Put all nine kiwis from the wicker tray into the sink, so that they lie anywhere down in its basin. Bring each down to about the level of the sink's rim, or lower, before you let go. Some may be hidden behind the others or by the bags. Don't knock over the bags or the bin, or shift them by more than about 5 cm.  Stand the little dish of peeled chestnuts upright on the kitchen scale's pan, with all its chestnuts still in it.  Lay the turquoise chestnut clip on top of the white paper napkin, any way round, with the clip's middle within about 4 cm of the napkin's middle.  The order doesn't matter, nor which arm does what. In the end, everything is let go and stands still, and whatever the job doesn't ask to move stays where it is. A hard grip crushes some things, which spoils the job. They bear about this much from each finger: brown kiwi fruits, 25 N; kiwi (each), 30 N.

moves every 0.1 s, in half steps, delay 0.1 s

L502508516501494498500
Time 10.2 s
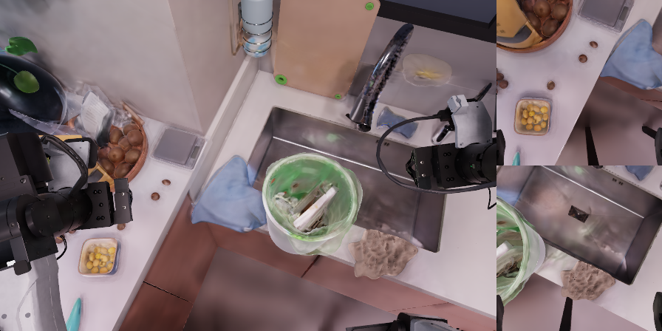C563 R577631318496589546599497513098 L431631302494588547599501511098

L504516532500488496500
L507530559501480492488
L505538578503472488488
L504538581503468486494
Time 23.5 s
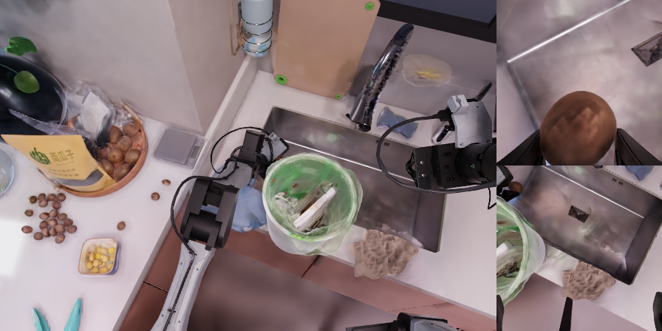C563 R577631319496589546599497513098 L515748380549575544564503423046

L538498492499514491500
L539496494502514490500
L539494494502516490500
L537490493502514490500
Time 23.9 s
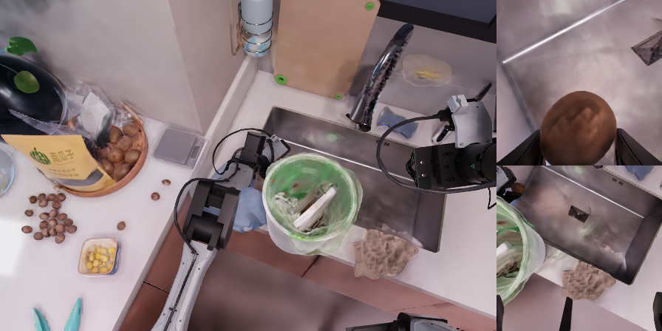C563 R577631319496589546599497513098 L516751380550575543563503422046

L535484495502514490500
L531478493501512492500
L533476494501512492500
L533476494501512492500
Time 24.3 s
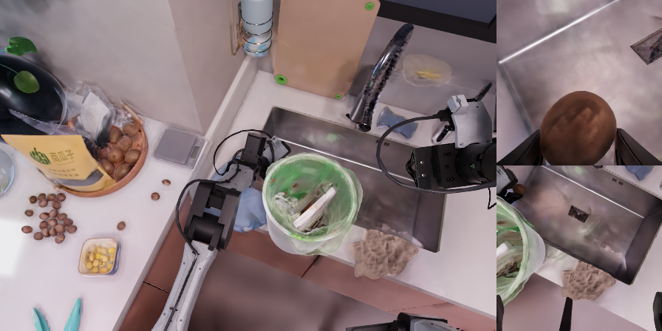C563 R577631319496589546599497513098 L517753380550575543562503422046

L530474495502512490500
L527476496501510492500
L519482497500508494500
L510484502
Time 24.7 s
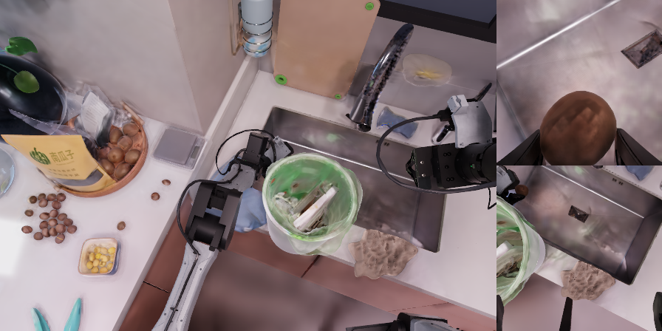C563 R577631319496589546599497513098 L520751379554574541559501419046

L502486505
L499492504
L497494503
L496494505
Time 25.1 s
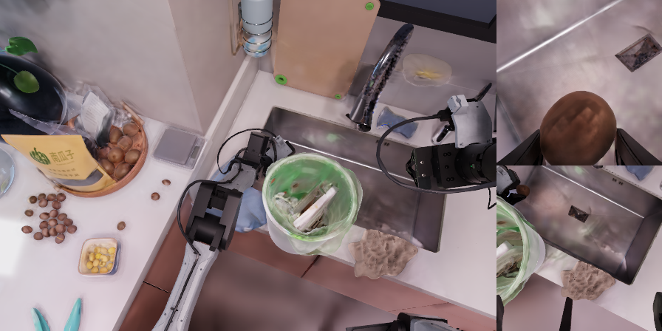C563 R577631319496589546599497513098 L521750379556573539557500418046

L496494505
L499494504
L500494504
L500494504
L499494504
L500494504
L500494504
L500494504
L499494504502498501516
L499494504502498501516
L499494504502498501510
L499496504
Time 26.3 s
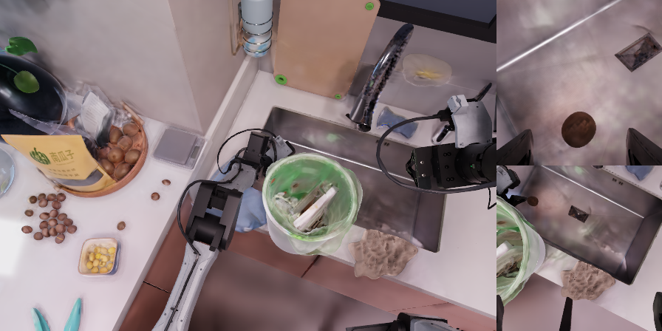C563 R577631319496589546599497513098 L521750379556573539557500418061

L499496504
L499496502
L497476503
L494458504
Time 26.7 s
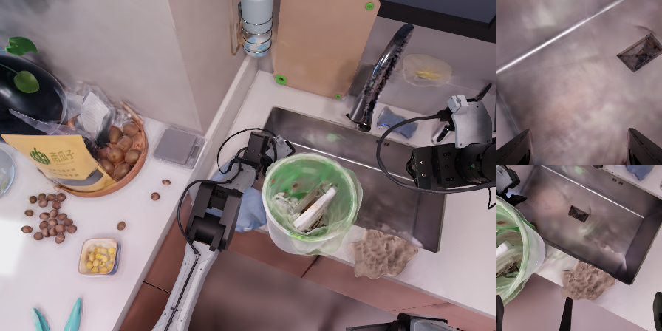C563 R577631319496589546599497513098 L521750379555573540558501418061

L480424501498498499500
L469398496497494503500
L439392480493486506500
L415396470492476510500
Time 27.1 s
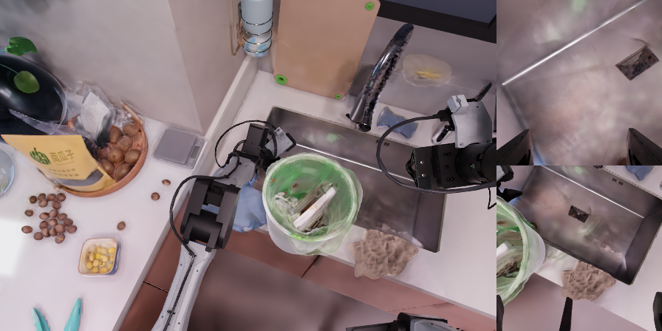C563 R577631319496589546599497513098 L520736380555572542559503419061

L394412457488468513500
L387426454485462516500
L387436450485460516495
L385438447484460517495
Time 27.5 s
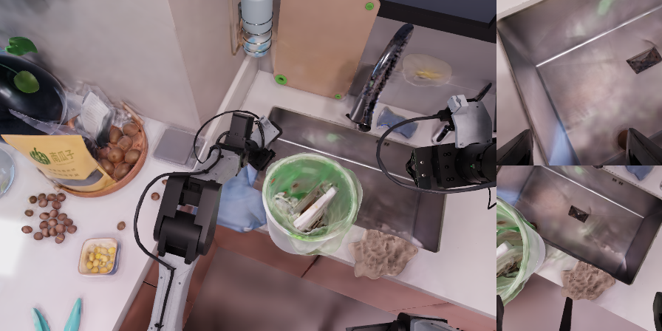C563 R577631319496589546599497513098 L505716375545575548570505428061

L382440444482458517500
L379440447482456517500
L373444446482454519500
L370450443479454520500
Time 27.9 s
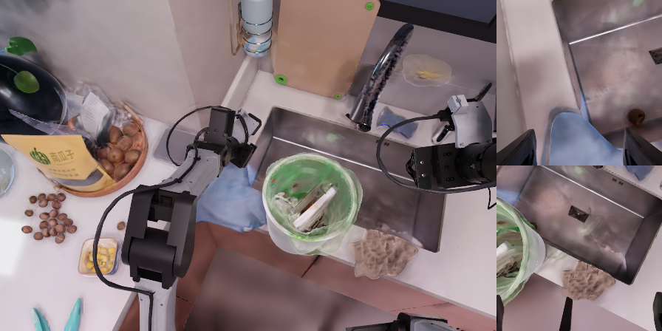C563 R577631319496589546599497513098 L488700369529579554582509443057

L365458443477452521500
L364466443475450520500
L374484449474454517500
L386496456474458517500
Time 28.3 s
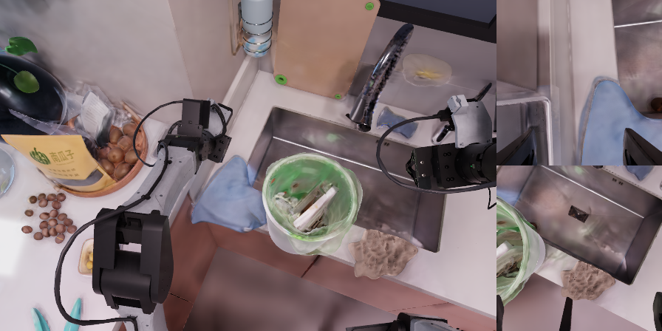C563 R577631319496589546599497513098 L469686364510582556592514463057

L398496465476462516500
L430500476482472512500
L429496482485472511500
L422496486487468512500
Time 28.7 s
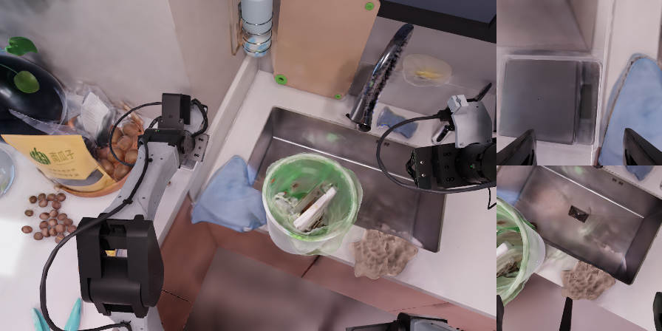C563 R577631319496589546599497513098 L454684361495586551596519478057

L411492490486466514500
L401500494485462516500
L398514496483460515500
L407534495480462513500
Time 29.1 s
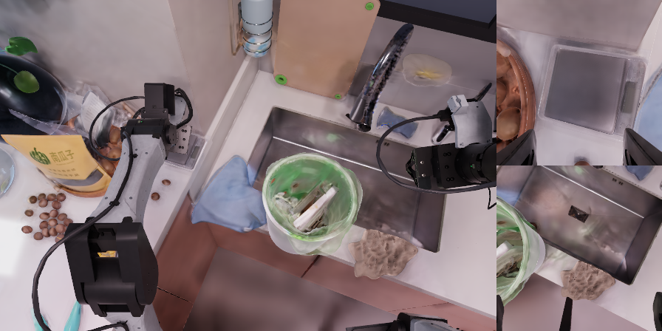C563 R577631319496589546599497513098 L442676362483585550597524493057

L406556497475462514495
L408564497473462513495
L414560500475464514500
L436554493477472510500
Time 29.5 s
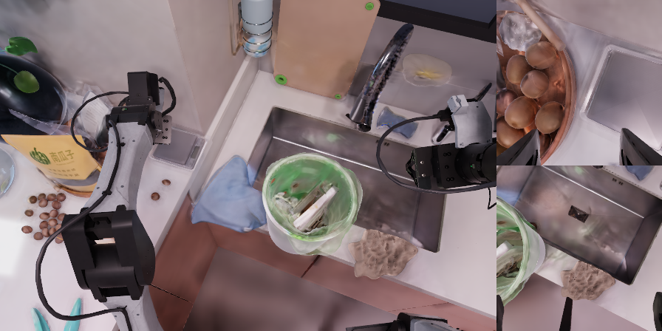C563 R577631319496589546599497513098 L428675365469585543595529509053

L447554492479476509500
L456554491480478507500
L457556495480480507500
L457558494480482507500
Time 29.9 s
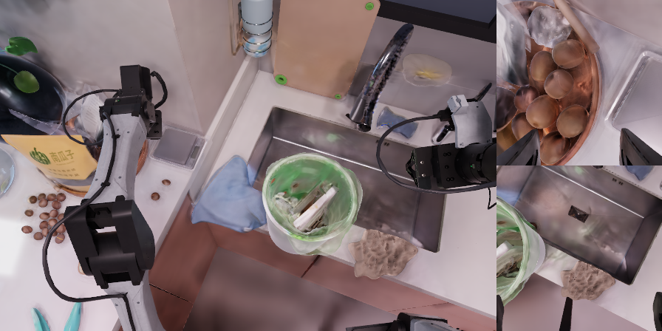C563 R577631319496589546599497513098 L421676367462584538592533519053

L461560491478484506500
L467558487479484504500
L470556488481486503500
L473556487481486503500
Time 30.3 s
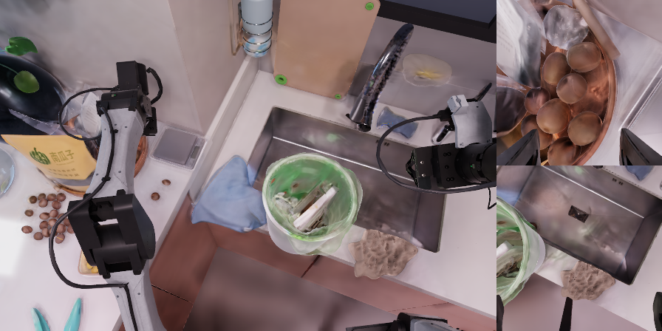C563 R577631319496589546599497513098 L417677368458584534590536524053

L472556489481488503500
L474556490481488503500
L480556485481490503500
L485556483481492503500
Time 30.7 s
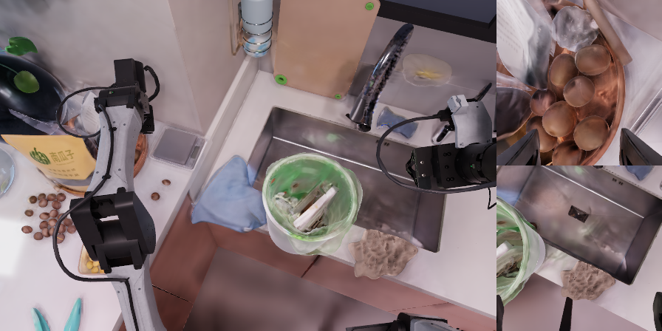C563 R577631319496589546599497513098 L414677369456584532589537527053

L489554485482494501500
L488554487484494502500
L490554487484496502500
L493550486485496500500
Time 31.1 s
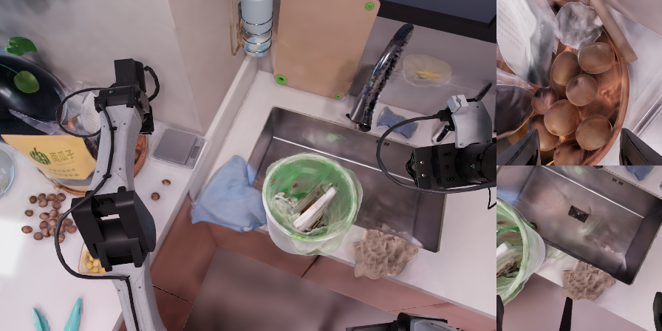C563 R577631319496589546599497513098 L414679368455584530589538527053

L494534489489498500500
L497514492
L496498499
L499494502
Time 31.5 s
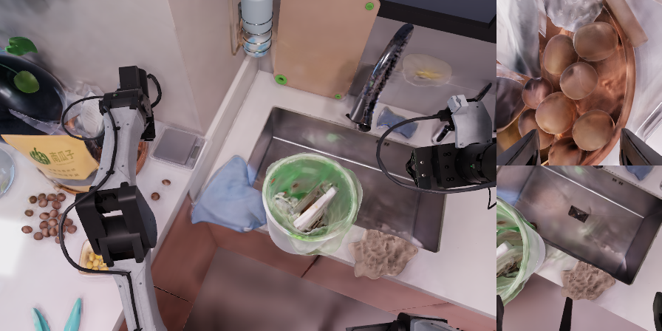C563 R577631319496589546599497513098 L413685367455586524588540526053

L502494501
L502494501
L502494501
L502494501
L502494501
L502494501
L502494501
L501494503
L501492503
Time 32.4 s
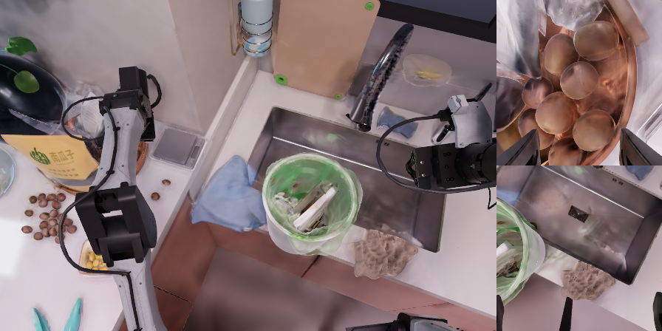C563 R577631319496589546599497513098 L413685366454586523588540526053

L501492503
L493506506
L485520511504498500500
L474544517
L466562521
L466568521501500498500
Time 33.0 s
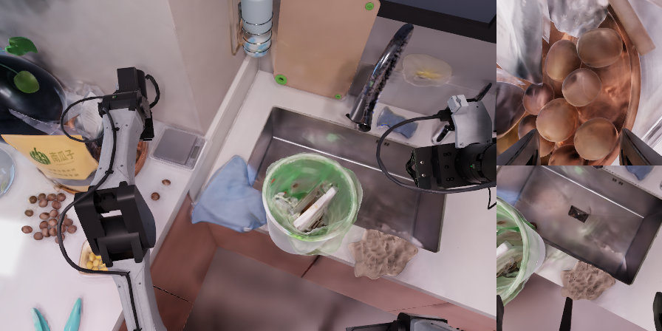C563 R577631319496589546599497513098 L410686368454585526588539528053

L472580521
L480584518495502496500
L487580516493504495500
L490568513495504496500
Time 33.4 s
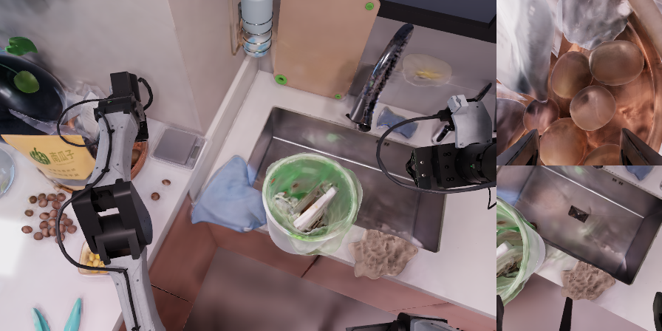C563 R577631319496589546599497513098 L405691370453584526587539530053

L490558513497504497500
L492548514
L491552511
L493558508493502495500
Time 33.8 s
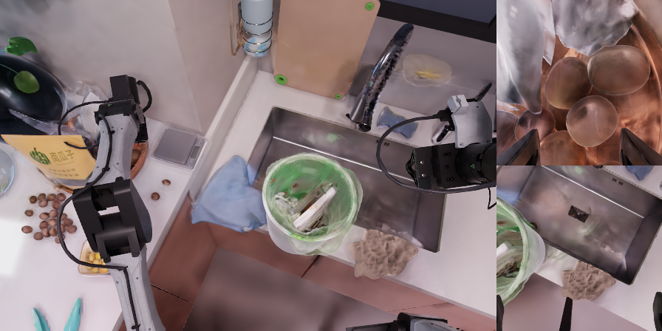C563 R577631319496589546599497513098 L404694372453584527587539530053

L493560508493502495500
L494552509495502496500
L498542506495504496495
L499534508497504497495
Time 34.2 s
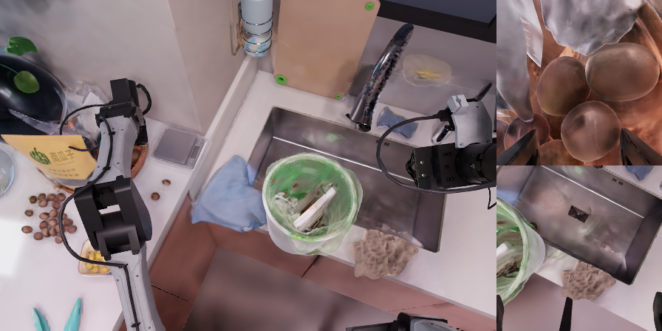C563 R577631319496589546599497513098 L403698372453584526587539530052

L500532506497504497495
L500534506495502496495
L500534504495502496495
L499532502494502498495
